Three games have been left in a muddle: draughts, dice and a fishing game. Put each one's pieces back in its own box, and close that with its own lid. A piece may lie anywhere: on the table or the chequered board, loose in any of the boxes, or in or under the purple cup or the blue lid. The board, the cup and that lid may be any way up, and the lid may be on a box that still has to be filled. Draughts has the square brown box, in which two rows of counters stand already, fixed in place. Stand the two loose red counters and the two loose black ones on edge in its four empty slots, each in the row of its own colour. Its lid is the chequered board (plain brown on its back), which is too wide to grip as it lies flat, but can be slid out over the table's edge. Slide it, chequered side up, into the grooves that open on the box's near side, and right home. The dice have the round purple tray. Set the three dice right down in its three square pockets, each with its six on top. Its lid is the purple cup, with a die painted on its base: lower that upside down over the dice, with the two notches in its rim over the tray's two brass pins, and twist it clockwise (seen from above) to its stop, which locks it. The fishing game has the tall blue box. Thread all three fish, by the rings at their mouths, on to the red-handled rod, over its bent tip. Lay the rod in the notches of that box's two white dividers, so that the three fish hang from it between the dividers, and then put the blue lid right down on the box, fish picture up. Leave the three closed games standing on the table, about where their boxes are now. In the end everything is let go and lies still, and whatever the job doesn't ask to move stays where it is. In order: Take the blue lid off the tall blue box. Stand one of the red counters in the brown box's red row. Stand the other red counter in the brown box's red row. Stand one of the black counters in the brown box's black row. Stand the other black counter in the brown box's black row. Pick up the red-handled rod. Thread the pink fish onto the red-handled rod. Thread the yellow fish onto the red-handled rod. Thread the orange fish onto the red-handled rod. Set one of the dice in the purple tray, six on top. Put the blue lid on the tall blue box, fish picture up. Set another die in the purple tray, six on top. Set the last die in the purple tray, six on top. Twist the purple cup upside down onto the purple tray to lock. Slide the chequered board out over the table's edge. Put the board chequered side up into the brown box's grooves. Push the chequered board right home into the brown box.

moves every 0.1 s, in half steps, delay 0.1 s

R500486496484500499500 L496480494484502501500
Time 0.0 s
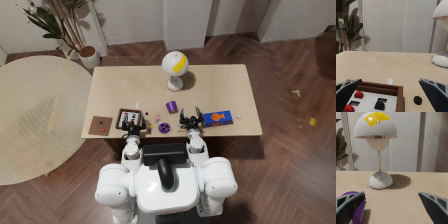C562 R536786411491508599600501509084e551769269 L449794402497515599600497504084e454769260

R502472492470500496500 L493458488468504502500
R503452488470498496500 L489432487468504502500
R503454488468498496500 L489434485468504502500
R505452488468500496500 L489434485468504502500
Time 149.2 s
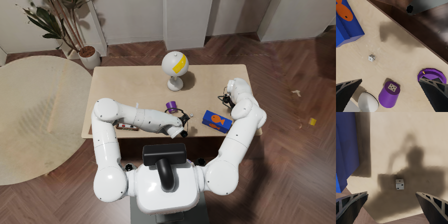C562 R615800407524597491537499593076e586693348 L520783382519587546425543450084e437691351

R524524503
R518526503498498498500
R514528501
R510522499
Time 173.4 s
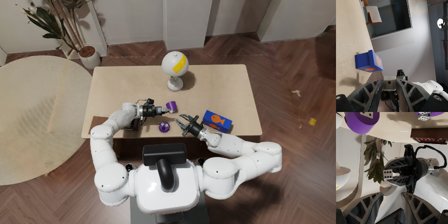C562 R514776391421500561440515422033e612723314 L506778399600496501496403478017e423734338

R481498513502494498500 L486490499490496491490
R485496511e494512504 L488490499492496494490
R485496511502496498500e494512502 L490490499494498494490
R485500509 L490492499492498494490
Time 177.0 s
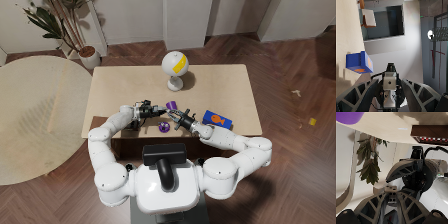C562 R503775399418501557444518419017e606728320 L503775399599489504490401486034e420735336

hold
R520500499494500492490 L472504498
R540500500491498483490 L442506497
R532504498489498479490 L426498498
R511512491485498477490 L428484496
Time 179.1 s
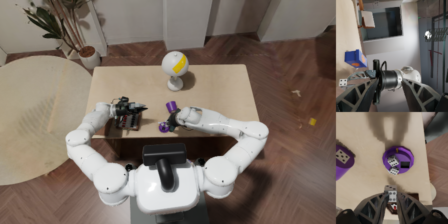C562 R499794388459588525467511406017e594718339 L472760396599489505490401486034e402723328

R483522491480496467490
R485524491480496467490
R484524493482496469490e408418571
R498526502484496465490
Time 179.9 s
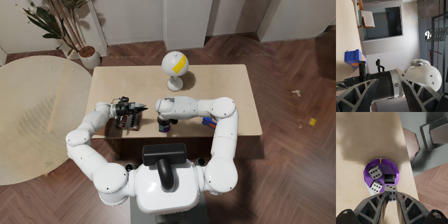C562 R495803386494600503473501404017e563700357 L472760396599489505490401486034e402723328

R504516498494500492490e462480506
R502518498496500492490e458474505
R506514504498498492490
R506514502496500492490
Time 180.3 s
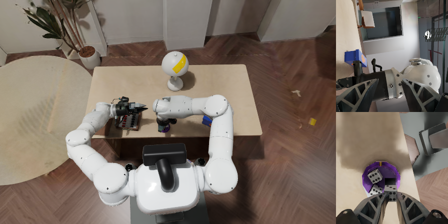C562 R495806385499600500473500404017e556697358 L472760396599489505490401486034e402723328

R504510502496500494490e466482502
R502508498e476480501
R508500504
R504500500
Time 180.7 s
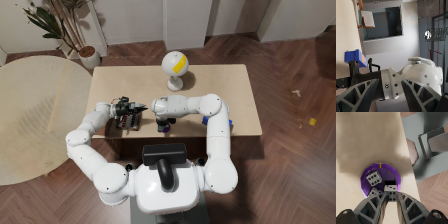C562 R495807385501600499474499403017e553696358 L472760396599489505490401486034e402723328

hold
hold
R504506498487502491490
R504512498473502484490
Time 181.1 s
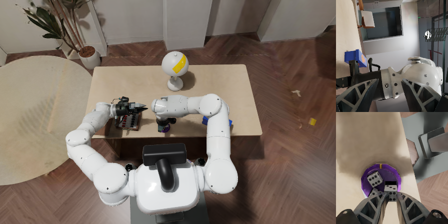C562 R496807384504600491473493404017e549696358 L472760396599489505490401486034e402723328

R502516506485502489490
R504516508e456492495
R502512502e464482496
R503504510
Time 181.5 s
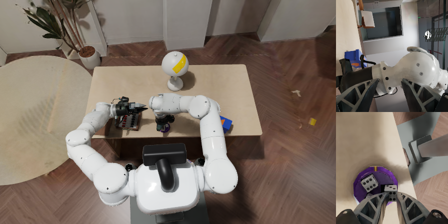C562 R495810385507599487472489405017e542696358 L472760396599489505490401486034e402723328

R506504508504500500490
R504504506508500502490
R500506498515500509490e508470498
R500506496521498513490e518460497
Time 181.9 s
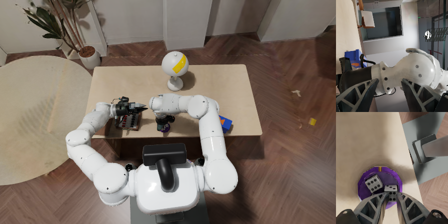C562 R494811386503600494472495404017e541694358 L472760396599489505490401486034e402723328

R510502495514498505490
R508500494
hold
hold
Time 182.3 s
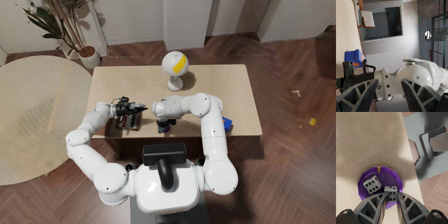C562 R496811385501600500473500404017e543690358 L472760396599489505490401486034e402723328

R500498500500500500514
R500498500500500500510
R500500500500500500506
Re490494497
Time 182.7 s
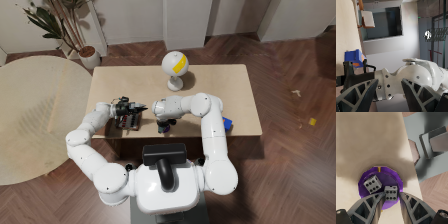C562 R496811385501600500473500404026e543690358 L472760396599489505490401486034e402723328

Re490494497
hold
hold
hold
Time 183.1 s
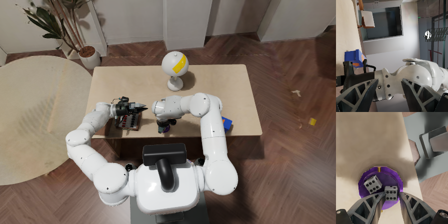C562 R496811385501600500473500404026e543688357 L472760396599489505490401486034e402723327

R502472500 L512512507505490512540
R504444500 L525526514509478525540
R526438508 L525518514511478525531
R548450509e525442485 L525514510509482523512
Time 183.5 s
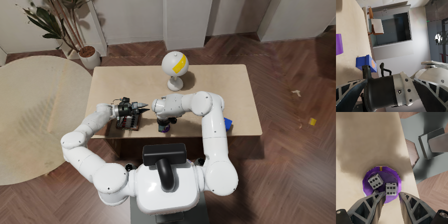C562 R499802385500600499473499404026e546682356 L476766398598505517508402481076e397720323

R552464509e519452487 L519510509507486516500
R558472509 L518510507507486516500
R566476510 L519516511509482521500
R566478508 L521512509507484518500
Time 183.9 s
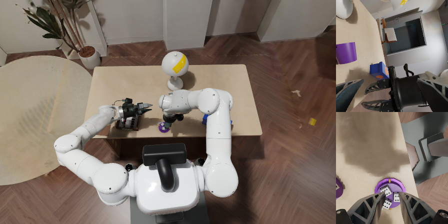C562 R509797387501600499473500404026e551675354 L480769400595516528523405478078e394718319

R566480508 L522512507507486516500
R570482508 L519514511509484519500
R568484510 L519512509507484518500
R566484508 L521512509507484518500
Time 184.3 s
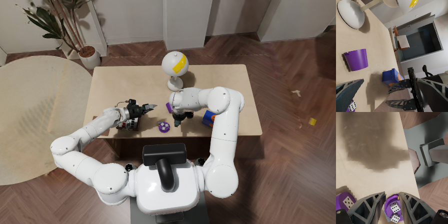C562 R523793388501600500473500404026e560670351 L484773402588528539538410477078e392717317

R570482508 L521514509507482520500
R568484508 L522512507507484518500
R566484510 L522512507507486518500
R568484508 L521518509507484520500
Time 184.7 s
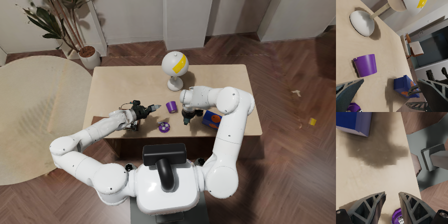C562 R537790390501600499473500404026e568666347 L488777405576539553556420479078e393717318

R568482508 L526516506507486518500
R568482508 L528518506507484518500
R568480510 L525520510507482522500
R556482509 L526516504505488518500
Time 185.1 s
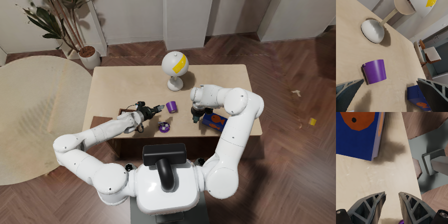C562 R551786391501600499473499404026e573664344 L493781407562546563570430483078e397719322

R528490506 L528518506507484520500
R508496502 L527526514510478527500
L540528506510480527500
L535528510508478529500
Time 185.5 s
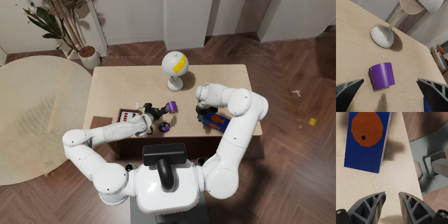C562 R553786392501600500473500404026e574663343 L497785410545551574582444489078e404721330

L533530512508476529500
L533528514510476529500e587532549
L531532514508476531500e596534544
L531536514508476529500
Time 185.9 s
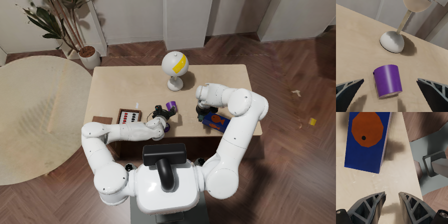C562 R553785392501600500473500404026e574663343 L503791413519553583593464502078e422726340

L529534516510476529500
L523538515508476531500
L521536515508478529500
L515534515509480525500
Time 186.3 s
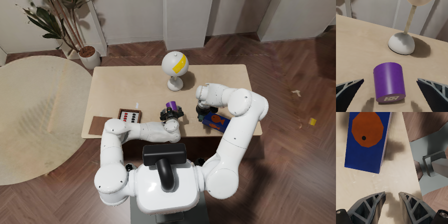C562 R553785392501600500473500404026e574663343 L509797416494548588597484515078e442731345

L507528510507484518500
L501524510503488512500
L495520510501490510500
L494518508502492508500
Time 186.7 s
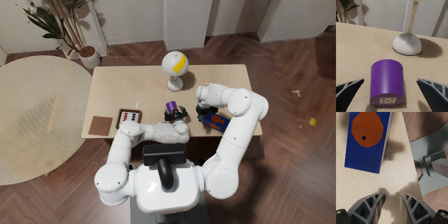C562 R553785392501600500473500404026e574663343 L511801419482543588597493523078e457735344

L496518506502492508500
L496518508502492508500
L496516506502494506500
L494516506502494506500
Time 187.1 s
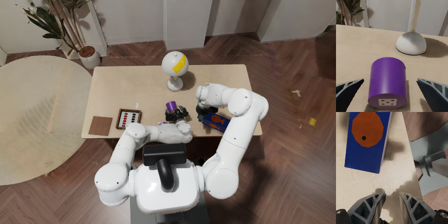C562 R553785392501600500473500404026e574663343 L511804420476541588596497527078e462737342

L496510502
L498506500
L496504500
L498504498
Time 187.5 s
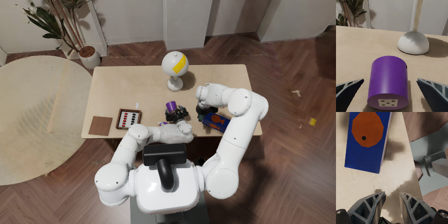C562 R553785392501600500473500404026e574663343 L510805420474540588596499529078e464738341

L498504498
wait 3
L498508504
L496512508
L496514508
L498512506
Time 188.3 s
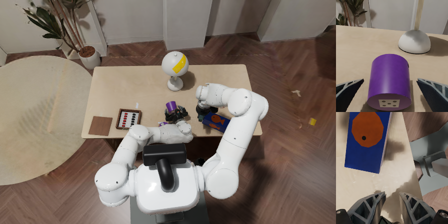C562 R553785392501600500473500404026e574663343 L509807422474540588596499529078e465739340

L500512504
L500512506
L498512506
L498508502
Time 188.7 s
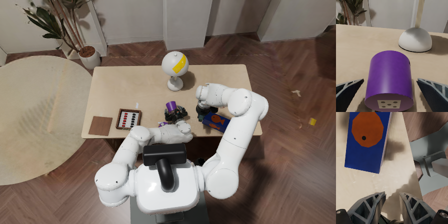C562 R553785392501600500473500404026e574663343 L509809423474540588596499529078e466740339

hold
hold
hold
L502498500500500500473
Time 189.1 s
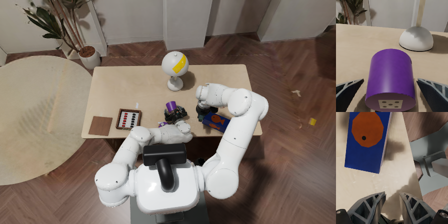C562 R553785392501600500473500404026e574663343 L509809423474540588596499529073e466740339

L502498500500500500473
L502498500500500500484
L500498500500500500489
L500498500500500500489
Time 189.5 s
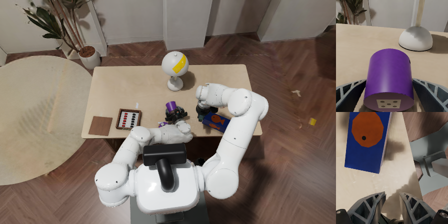C562 R553785392501600500473500404026e574663343 L509809423474540588596499529064e465739340

L500500500500500500489
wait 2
R500500500500500500540 L498476502498504504490
R500500500500500500540 L498454502496506508490
R500500500500500500540 L500456502493514518490
R500500500500500500526 L502472498490522525490
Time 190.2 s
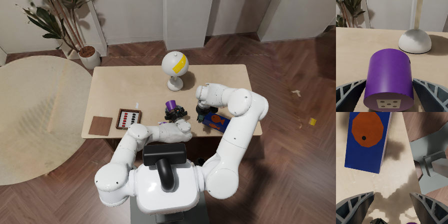C562 R553785392501600500473500404075e574663343 L509803422477542588597509521064e462735343

R500500500500500500513 L496482494490524531490
L494484492490522531490
L497484490488522529490
L495484490490524529490
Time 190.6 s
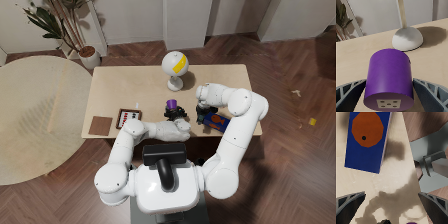C562 R553785392501600500473500404083e574663343 L509800420482545587595532503064e457729347

L493484490490524529490
L493488488490524531490
L495488488492524532490
L495490488492524530490
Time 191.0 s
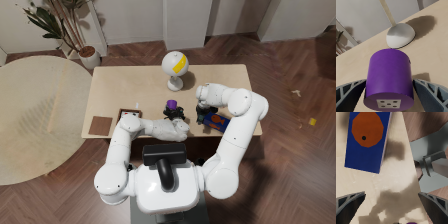C562 R553785392501600500473500404083e574663343 L508798418485547587586550487064e454723349

L495490488490524529490
L493490488492524530490
L493490488492526530490
L491492485492526532490
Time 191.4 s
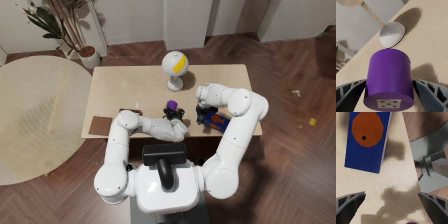C562 R553785392501600500473500404083e574663343 L507797415491550586569565469064e452717351

L491490487494526532490
L493492486494526530490
L491490485494524530490
L491490485494524530490
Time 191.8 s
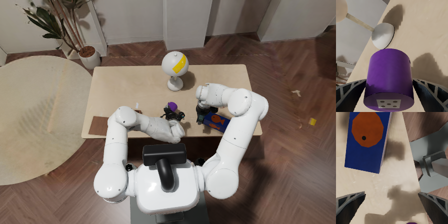C562 R553785392501600500473500404083e574663343 L505795411495553584543577454064e451708352

L493492486494526530490
L491492485496526530490
L493492486496528530490
L495494484494528530490
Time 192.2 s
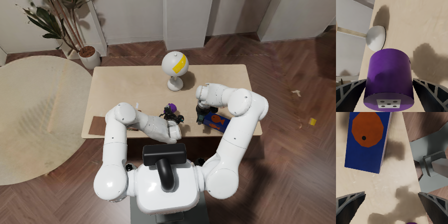C562 R553785392501600500473500404083e576663342 L504793408499556583517582445064e451700353

R474498502505504514500 L493494484496526532490
R447494507510508529500 L493494484498526530490
R437492508512508535500 L493494484496528530490
R437492508512508535500 L491494485496528530490
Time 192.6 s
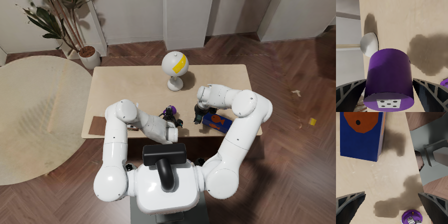C562 R543784394482598507468501405083e581665341 L503792405503559581488580442064e455692352

R437494508512510535500 L491492485498528530490
R438494506512508535500 L489496483498528530490e545448487
R438496504512508535500 L491496483498528530490e549448483
R438496504510510535500 L491492485500528532490
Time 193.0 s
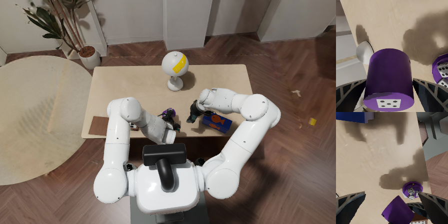C562 R530783396458589518462501408083e588669338 L502792401507561579460574446064e461683350

R464500500505506520500 L489494485498526530490
R490502497 L489496485498528530490
L489496485500528530490
L489498483500528528490
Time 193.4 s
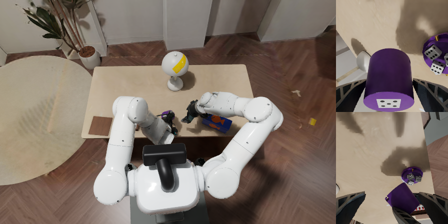C562 R527782396454587520460500408083e591671338 L500791398509563577436563456064e469676346

L489498483498528528490
L487498485498528530490
L489496485500528530490e513482489
L489498485500528528490e502486492
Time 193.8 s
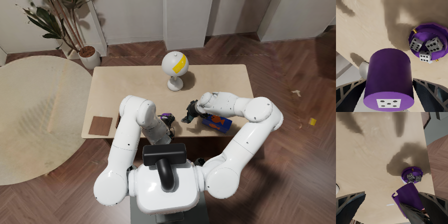C562 R527783396454586520460500408083e591671338 L499791395511566574418548470064e476672342

L489502483498526526490
L489502483500528528490
L489502483500530528490e517488487
L487502485500530528490e506490492
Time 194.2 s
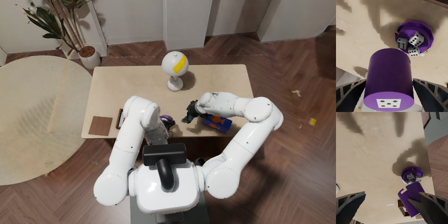C562 R527783396454586520460500408083e591671338 L498791391514569571406531489063e480669339

L485504487500528526490
L487506485500528526490
L487510487500528528490e521502489
L489512489502530528490e504504500
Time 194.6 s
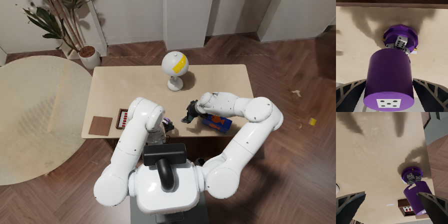C562 R527783396454586520460500408083e591671338 L497793388516571568401513510063e484669337

L492516496501520518490
L492520496499510510490
L496518500500506506490e487514515
L496516500500506506490e481514519
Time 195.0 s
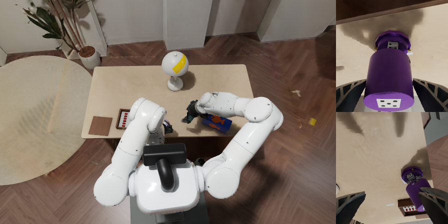C562 R527783396454586520460500408083e591671338 L496796387517572567402503522063e484670338

L498516500500506506490
L498514500500506506490
L498508500e487508511
L498504500e481504511
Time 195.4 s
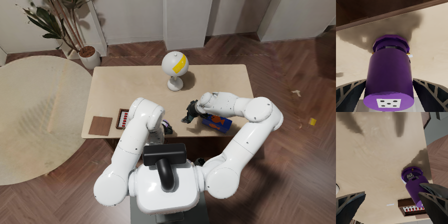C562 R527783396454586520460500408083e591671338 L496798387517573566403499525063e483672339

hold
hold
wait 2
L500510502
L500520504502500498490
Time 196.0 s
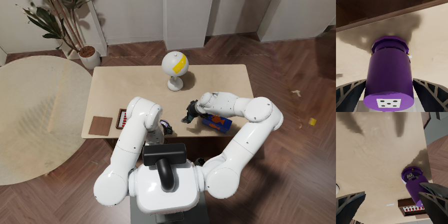C562 R527783396454586520460500408083e591671338 L496798387517573566403500525063e480673341

L496524502e472528524
L498524498e467524524
L500514504
L504506506
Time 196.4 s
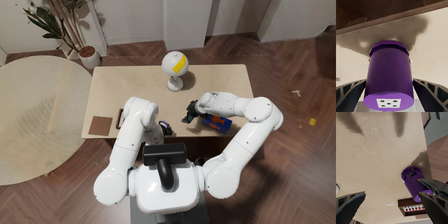C562 R527783396454586520460500408083e591671338 L496802388518572567403500525063e476677344

L501502510498500500490
L501502510494500502490e463500514
L501506512484500503490e449490513
L501508512476498505490
